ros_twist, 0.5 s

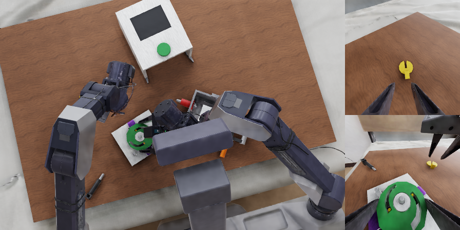R 285 88 68, 16 70 -70, 97 -22 1, 80. L 422 185 97, 27 36 -89, 79 -61 -1, 30. Camera 136 39 1342, 15 -4 -99, -28 -96 0

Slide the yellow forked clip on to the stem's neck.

right_twist: {linear: {x: 0.000, y: 0.000, z: 0.000}, angular: {x: 0.00, y: 0.00, z: 0.00}}
right_gripper: {position: 0.040}
left_twist: {linear: {x: 0.018, y: -0.002, z: -0.021}, angular: {x: 0.05, y: -0.08, z: 0.13}}
left_gripper: {position: 0.030}
